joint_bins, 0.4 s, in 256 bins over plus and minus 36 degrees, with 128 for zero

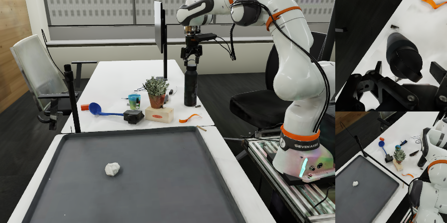R joints -72 37 1 -70 2 107 -17, 241 -691 234, -1 2 -100, 81 58 1, 88. Camera 550 759 593, -11 -91 -40, -99 12 0

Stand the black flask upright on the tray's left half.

128 129 128 125 128 132 128 255
